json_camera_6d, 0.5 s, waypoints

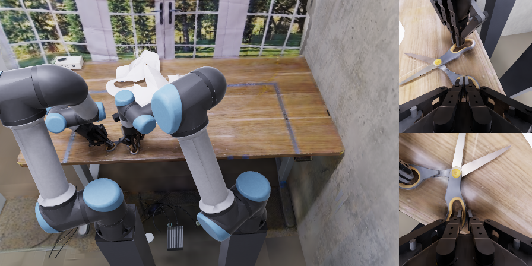R -289 52 1431, 0 65 76, 81 -45 39, 9. L -411 46 1431, 70 55 46, -17 75 -64, 2. Camera 1143, 0 -65 -76
{"right": {"position": [-0.289, 0.052, 1.431], "rotation": [-0.593, -0.608, 0.527, 0.805, -0.450, 0.386], "gripper": 0.009}, "left": {"position": [-0.411, 0.046, 1.431], "rotation": [0.695, -0.370, -0.617, -0.168, 0.750, -0.639], "gripper": 0.002}}

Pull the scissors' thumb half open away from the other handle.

{"right": {"position": [-0.289, 0.052, 1.431], "rotation": [-0.593, -0.609, 0.528, 0.806, -0.450, 0.386], "gripper": 0.000}, "left": {"position": [-0.417, 0.043, 1.437], "rotation": [0.691, -0.342, -0.637, -0.218, 0.742, -0.634], "gripper": 0.001}}
